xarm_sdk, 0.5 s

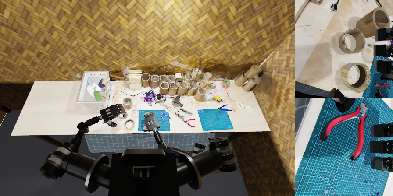R 399 -32 18, 0 0 -100, -94 34 0, 62, tips -110 -59 135, -123 -129 136, -98 -147 136, -74 -167 129. L 395 218 151, 0 0 -100, 91 -41 0, 80, tips -109 51 140, -134 144 137, -109 163 137, -84 183 129. Camera -106 -2 1378, 51 -3 -86, -3 -100 2
right.set_servo_cartesian([399.0, -32.2, 18.4, -180.0, 0.2, -110.0])
right.set_gripper_position(462)
right.move_thumb(-109.6, -59.2, 135.1)
right.move_index(-122.8, -128.8, 136.1)
right.move_middle(-97.5, -147.5, 135.8)
right.move_ring(-73.6, -166.6, 128.8)
left.set_servo_cartesian([395.1, 218.2, 150.7, -179.9, -0.1, 65.9])
left.set_gripper_position(600)
left.move_thumb(-109.1, 51.2, 140.2)
left.move_index(-134.0, 143.9, 137.3)
left.move_middle(-108.5, 163.3, 137.4)
left.move_ring(-84.1, 182.7, 129.4)

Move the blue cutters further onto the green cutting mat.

right.set_servo_cartesian([400.2, -31.4, 25.8, -179.7, 0.3, -109.9])
right.set_gripper_position(615)
right.move_thumb(-109.7, -53.4, 138.5)
right.move_index(-136.5, -145.0, 136.3)
right.move_middle(-110.6, -164.2, 136.7)
right.move_ring(-86.9, -184.7, 128.7)
left.set_servo_cartesian([395.0, 218.1, 150.7, -179.9, -0.1, 65.9])
left.set_gripper_position(596)
left.move_thumb(-109.0, 51.1, 140.2)
left.move_index(-133.9, 143.7, 137.4)
left.move_middle(-108.3, 163.0, 137.5)
left.move_ring(-84.4, 183.0, 129.3)
